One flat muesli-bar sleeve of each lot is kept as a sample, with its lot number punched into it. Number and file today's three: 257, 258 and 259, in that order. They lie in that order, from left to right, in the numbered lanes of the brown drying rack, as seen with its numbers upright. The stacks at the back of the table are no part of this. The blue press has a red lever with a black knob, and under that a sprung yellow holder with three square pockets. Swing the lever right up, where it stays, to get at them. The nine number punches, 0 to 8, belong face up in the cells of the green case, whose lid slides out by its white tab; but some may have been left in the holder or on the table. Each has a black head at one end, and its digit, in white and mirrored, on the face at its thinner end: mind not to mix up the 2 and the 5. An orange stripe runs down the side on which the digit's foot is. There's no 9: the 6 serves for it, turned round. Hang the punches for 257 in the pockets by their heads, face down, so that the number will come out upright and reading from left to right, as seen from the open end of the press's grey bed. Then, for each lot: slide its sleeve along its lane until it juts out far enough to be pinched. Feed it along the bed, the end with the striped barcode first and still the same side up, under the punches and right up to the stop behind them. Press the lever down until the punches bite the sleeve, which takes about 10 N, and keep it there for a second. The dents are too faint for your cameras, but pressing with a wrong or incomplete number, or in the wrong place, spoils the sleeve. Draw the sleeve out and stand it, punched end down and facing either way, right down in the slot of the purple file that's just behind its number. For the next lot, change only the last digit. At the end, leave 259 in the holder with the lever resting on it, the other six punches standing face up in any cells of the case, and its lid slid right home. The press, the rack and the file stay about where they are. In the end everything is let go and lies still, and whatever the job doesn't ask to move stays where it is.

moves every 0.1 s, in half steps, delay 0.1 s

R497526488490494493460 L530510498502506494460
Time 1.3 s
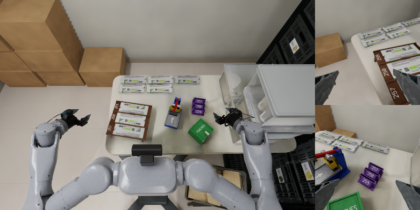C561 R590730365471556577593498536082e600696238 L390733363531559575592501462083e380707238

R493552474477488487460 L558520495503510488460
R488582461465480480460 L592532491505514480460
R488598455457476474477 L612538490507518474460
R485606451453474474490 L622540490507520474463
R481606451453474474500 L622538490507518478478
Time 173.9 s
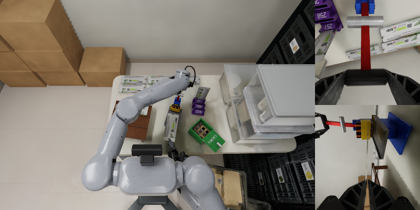C561 R516771335480513597497599487001e569722218 L539732418518583553405500531056e464678338

R531486486509478481500 L500500500500500500513
R553480477512466469500 L495480488500500500511
R563478473512458463500 L493458474
R567476474512456459500 L484448457496490494500
R567476478512456457500 L473452443487478491500
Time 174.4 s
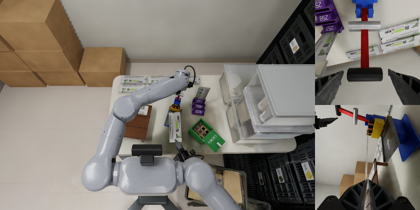C561 R528765331459510591520598499001e584709223 L537728414517584552404501529067e460676339

R567476486512456455500 L467482446481468485500
R572480490512458455500 L468504454477458483500
R574478502512464453500e511440509 L468526458473456483500
R579476514513468449500 L474532459475456481500
R582470528515474447500 L476536465475454483500
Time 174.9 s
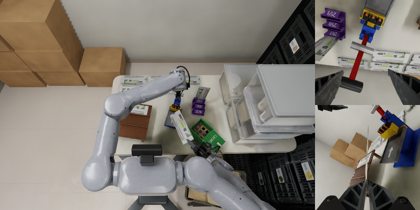C561 R546757331433524570556579526001e596689231 L527729400513592538403519488067e451675341

R584472536513476447500 L480538469475454483500e486506503
R581468546513478447500 L489540473475454483500e492504502
R579468554513478445500 L485538483477454487500
R571466562513478445500 L493538482473454485500
R570466568511478445500 L501540484471454484500
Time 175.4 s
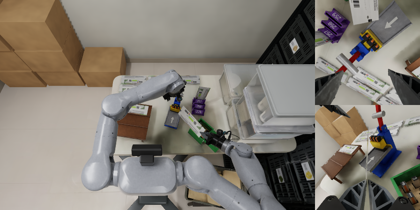C561 R566750342437549560578541547001e598685236 L524739393514597521421523444067e449679342

R562466577507478446500 L509538487471456486500
R556464581505478446500 L515540487471456486500e518518499
R547466586501474446500 L524536491469456486500e528516497
R541468586497472448500 L520534499471456489500
R529470589493470450500 L532544494471458488500
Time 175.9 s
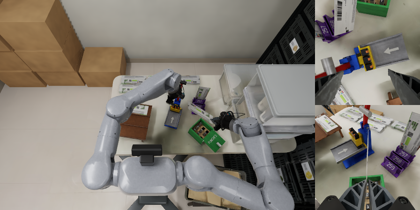C561 R580744359454573551577505563001e605685251 L527747391522598503450514415067e453685342

R521472589487470453500 L540554492471462488500
R509474590484468455500 L532554494482478493500
R501474592482468457500 L524550495494494498500
R491476591480470459500 L514536495
R487474591478470459500 L508526496
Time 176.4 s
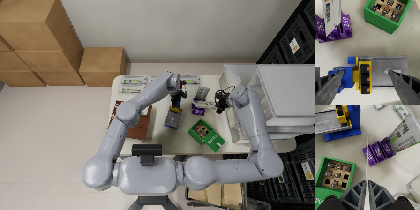C561 R588738381485595525553486584001e605686287 L534760389529596492469502405067e462693339

R483476589476468459500 L504512500
R481476589476468457500 L502506500
R495466588475468449500e387382636
R495456592477468449500e357398632
R496476572484476461500
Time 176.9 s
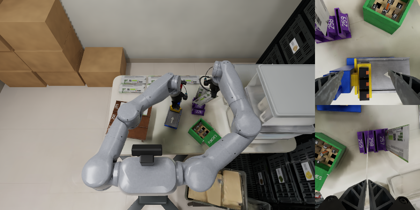C561 R586735400517599502524494597001e588674319 L535761389529596492469502405067e463694339

R495502550490484470500 Le500488500
R497522520493494486500 Le500488500
R498524504496498496500 L496496506
R502514500e490490503 L500496502
R502506500e492488500
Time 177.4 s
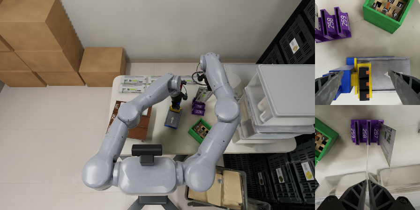C561 R584738406527596498517497599001e574670331 L535762389528596493469502405067e463693339

R508494502
R504496502
hold
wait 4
R500512500502500500509
R500526502
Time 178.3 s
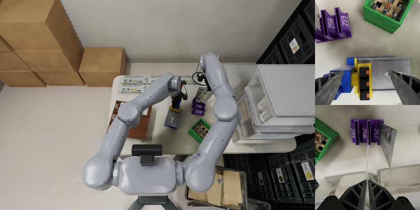C561 R585737407529596499516496599001e573669331 L535762389528596493469502405067e463693339

R500530500
R500530498
R500518498e496496502
R500510498e494492500
hold
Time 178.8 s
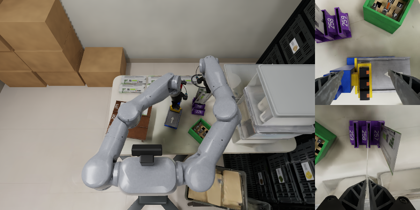C561 R585743407528596499517496599002e574670331 L535762389528596493469502405067e463693339

hold
hold
hold
R500504500500500504500
R502508500
R508510500498500504500
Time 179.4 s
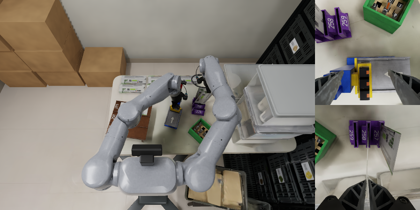C561 R585743407528596500516496599002e573670331 L535762389528596493469502405067e463693339

R504512500
R500512500
R502510500e490492503
R508508500e492488502
R514498499
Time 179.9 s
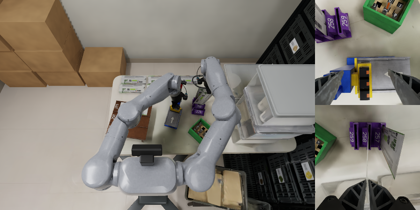C561 R586746407525597499516497599002e573670332 L535762389528596493469502405067e463693339

R500502502
R492506502
R490508503
R492508502
R490508503
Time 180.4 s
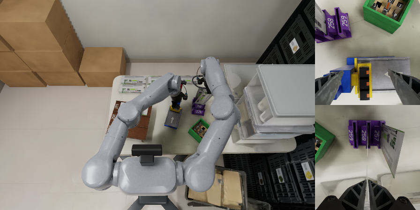C561 R586746407526596499516497599002e571670332 L535762389528596493469502405067e463693339

R488508503e482494507
R500500500
R500500500500500500500
hold
hold
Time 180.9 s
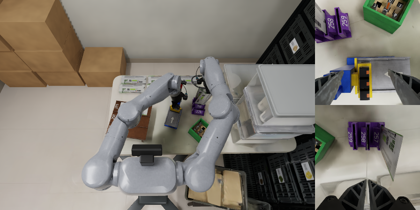C561 R585747408526597499516497599002e570669333 L535762389528596493469502405067e463693339

hold
hold
R500508500
R500514502500498502500
R494522500
R488522501
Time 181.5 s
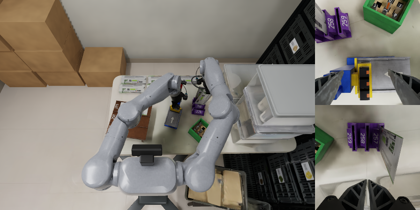C561 R585748408525597500516496599002e570669333 L535762389528596493469502405068e463693339

R482524501
R476522503
R478524503e481504511
R480524503e481504511
R494520500
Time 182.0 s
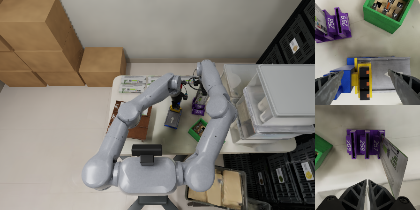C561 R580754409524597500516496599002e568671334 L535762389528596493469502405068e463693339

R496520500
R498516498
R500508498
R500508496
R500506496
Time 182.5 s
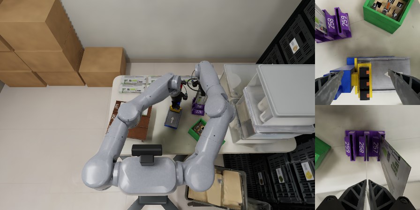C561 R579756409525597500516496599002e567672335 L535762389528596493469502405068e463693339

R500506496
R500506496
R500506498
R500506498
R500504498498500500529 L500500500500500500467
R502504496498500500529 L500500500500500500467
R500500500500500500517 L500500500500500500479
R500500500
hold
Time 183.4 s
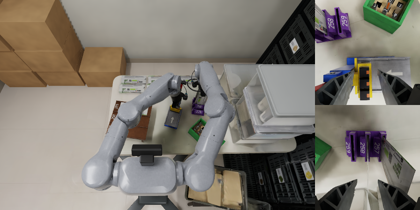C561 R579757409524597499516497599030e567672335 L535762389528596493469502405035e463693339

hold
hold
R502476500 L502508502
R502458500 L502518504
R502436502 L502524504500500498500
R502428502 L502526502
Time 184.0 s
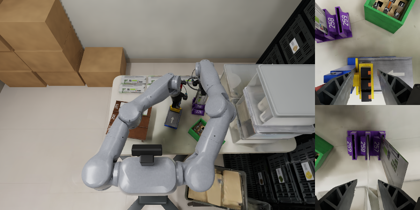C561 R579751408524597499516497599030e567669334 L535764390529595493469503405035e464694338

R506434504 L500522500
R510446503 L500520498
R510462499 L500520498
R508474500e488482499 L500520498
R506488500e488488501 L500512498
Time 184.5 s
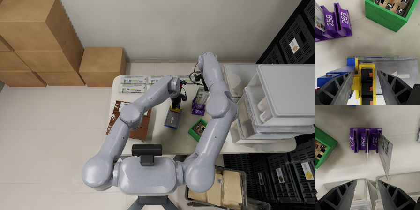C561 R580740408523597499516497599030e566665333 L535768390529595493469503405035e465696338

R506492502 L500506498
R500496502
hold
hold
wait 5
R487508487501498514500 L502502500502500500466
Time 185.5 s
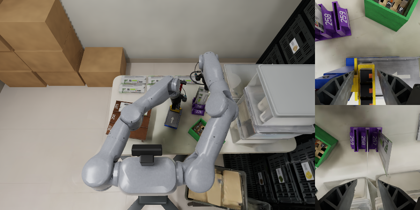C561 R581738408524597500516496599030e567663332 L535769390529595493469503405035e466697338

R473516473501494526500 L502502500502498500466
R460524456504490544500 L498502500500498500480
R449528445505488554500 L498500502498500500483
R449528439505490558500 L496494500498500500483
R445528441503490558500 L498486500500498500483
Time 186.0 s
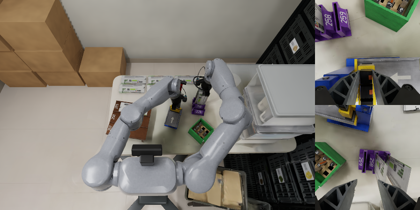C561 R571744400493600503508498600030e579662323 L535769390529595493469503405018e465696338

R441528441503490556500 L498468500
R439528441503490556500 L498456500
R435526437501490558500 L498442500
R435524437499490556500 L498432500
R432520435499492556500 L488412499498498494490
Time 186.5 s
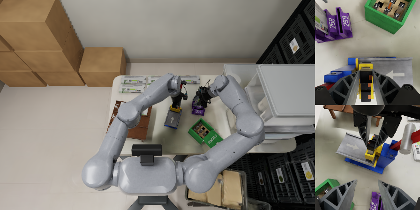C561 R554749385445583502498496600030e594671311 L535761390529595494470503405018e460693340

R428516436501492556500 L478392495495494486490
R426508434501494556500 L448398497490484470490
R422500434501494556500 L425416492486476457490
R418488432505496556500 L405434487485474451490
R416480430507496556500 L407440477487478449490
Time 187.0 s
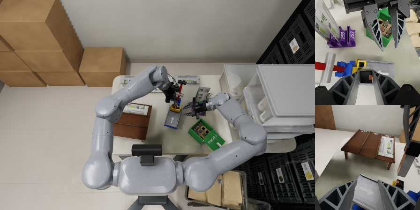C561 R532749368409542499494489599030e601683304 L522737387555583491484500401018e430692340

R418464428509498554500 L408450467491480446490
R420456428511500552500 L410458463495482444490
R431454438512500545500 L413474451501488444490
R441458447510500538500 L417486442507490446490
R458468462507500526500 L424502434509496447490
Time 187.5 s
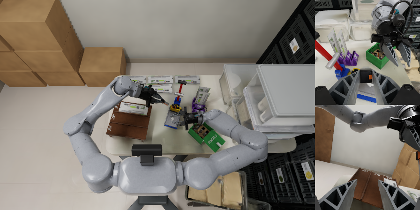C561 R515739354400503500499477597030e603688299 L504727378587549498496503400018e396707324

R470478472505500518500 L430512430511500447490
R487490489502500508500e503518488 L438522427511502449490
R496498494e505518486 L442528425511504449490
L448530425513508449490
L452536424513510451490
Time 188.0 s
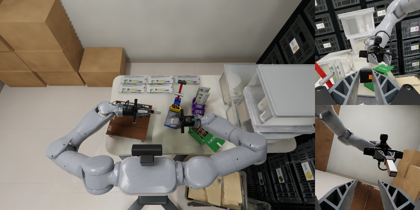C561 R510735350400493500501474596030e604691298 L489728359600502498498519402018e380717299

L491532448508506466490e516550467
L530526470503502478490e529556488
L543504486501502486490
Re504512492 L538504496
Re502512492 L520500501
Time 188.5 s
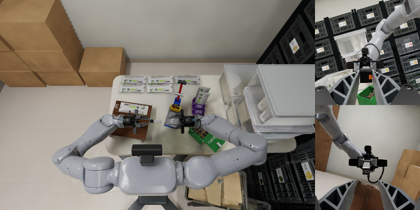C561 R510736350400493500501474597030e604692297 L491734349597479493499525403018e383727293

L506496502
L500496502
hold
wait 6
R490492497
R478486491
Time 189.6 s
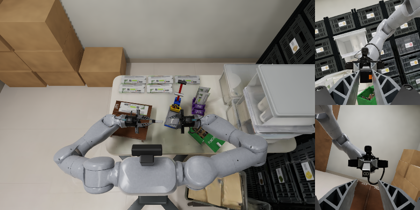C561 R510736349400493500502474597030e604693296 L493734349597479493498525403018e384728294

R472486495
R474492499
R478496501
R482498499
R490498501e500510500
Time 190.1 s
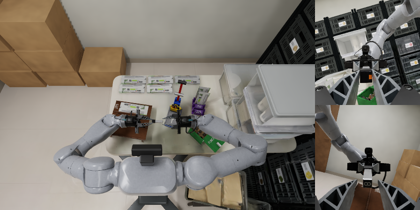C561 R504734349400493500502474597030e604693297 L493734349597479493498525403018e384728294

R496498500e500510496
hold
hold
hold
R500500500500500500471
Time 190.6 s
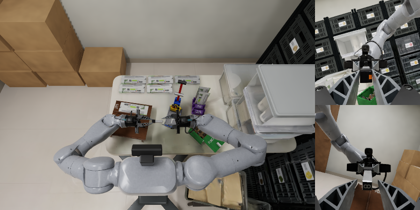C561 R503734349400493500502474597030e604694297 L493734349597478493498525403018e384728294

R500500500500500500470
R500500500500500500484
R500500500500500500488
R500500500500500500488
R500500500500500500488
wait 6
L500500500500500500517
L500500500500500500517
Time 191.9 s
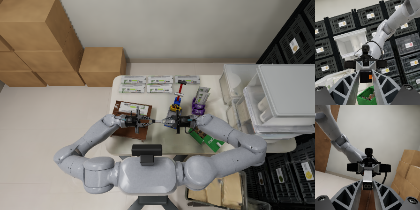C561 R503734349400493500502474597014e604694297 L493734349597478493498525403020e384728294

L500500500500500500514
hold
hold
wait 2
R524508507500498494490 L478506501498500500500
R551516513499496486490 L454510504494500500500
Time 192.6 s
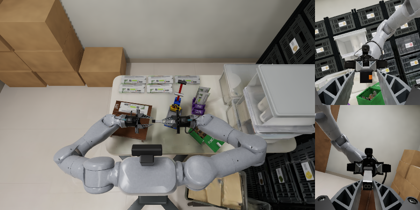C561 R504734348400494499500474597014e604694297 L492734349597478492498525403033e384727293

R560530543500492466490 L464512506472496501500
R555538559501486450490 L486508501452494503500
R556534567507482446490 L498504492444496501500
R562536565509482445490 L498504492444498501500
R575536560511482445490 L500504492446498501500e489492473
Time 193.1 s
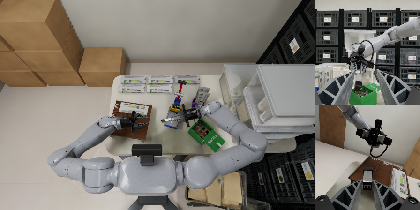C561 R519745358406531487479479596014e603690301 L487734350597478503501491400033e380723289

R583534554513482445490 L500504492446496499500e488492471
R593530547517482445490 L500502492446496499500
R598528539517482445490 L500504492444498501500
R604526527519484447490 L500502492446496501500
R607524514521484449490 L500504492446496501500
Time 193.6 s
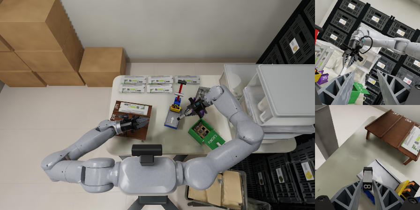C561 R543755368437575480454484587014e599685308 L486734350597482517504444417033e376719284

R610518498523484449490 L499504490444498501500
R609514486523484449490 L500504492446498501500
R601508471525486451490 L500502492446496501500e489480481
R596506459525486451490 L500502494446496501500e491480480
R570528462520490465490e524508433 L500500492454498498500
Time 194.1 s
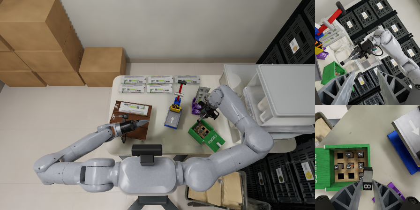C561 R572760365484598492436495577014e603682299 L486734349596494527507411456033e373712280

R544552470513494477490 L498502494460498500500
R521564481505498488490 L500502496472498501500
R502566492 L500502494482500501500
R500558494 L500502496490500501500
R502546496
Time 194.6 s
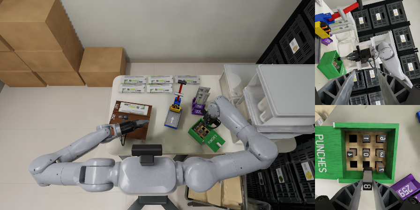C561 R581773361498600501433498574014e606684291 L486734348596501529507402482033e371708278

R502532498
R502522498
R502512500
R500504500
hold
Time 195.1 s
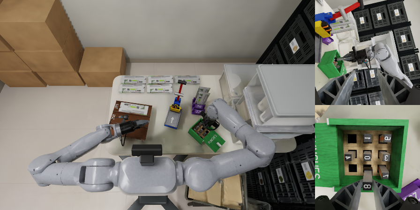C561 R581779360499600500433499574014e605684294 L486734348596502529507402482033e371708278

hold
R502506500498500504490
R504512502494500506490
R506516500
R502516500
R500514498
